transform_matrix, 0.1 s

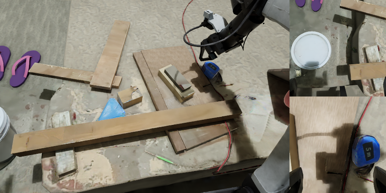R 450 -329 145, 27 9 -96, 40 -92 3, 78. L 270 351 316, 46 -1 -89, 0 -100 2, 98. Camera 54 -4 559, 50 -14 -85, -14 -99 8
right matrix: 0.875 0.398 0.274 0.450 0.389 -0.917 0.089 -0.329 0.287 0.029 -0.957 0.145; gripper: 0.078
left matrix: 0.886 0.001 0.463 0.270 0.008 -1.000 -0.014 0.351 0.463 0.016 -0.886 0.316; gripper: 0.098

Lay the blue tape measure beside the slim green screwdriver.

right matrix: 0.860 0.425 0.283 0.477 0.405 -0.905 0.129 -0.383 0.311 0.004 -0.950 0.110; gripper: 0.082
